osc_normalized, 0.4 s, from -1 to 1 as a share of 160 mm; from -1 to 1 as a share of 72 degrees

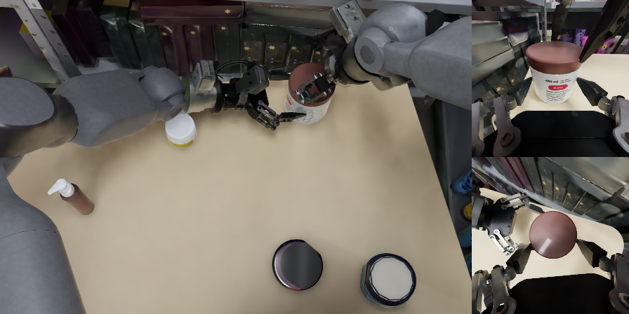R 588 -12 98, 25 23 -94, 66 -75 -1, 88. L 593 17 50, 30 -90 -31, -95 -31 0, 87. Camera 97 78 928, 36 5 -93, 14 -99 0

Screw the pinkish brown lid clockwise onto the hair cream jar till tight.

[-0.010, 0.017, -0.003, -0.004, -0.001, -0.178, -0.58, 0.003, -0.001, 0.000, 0.000, 0.000, 0.000, -0.73]
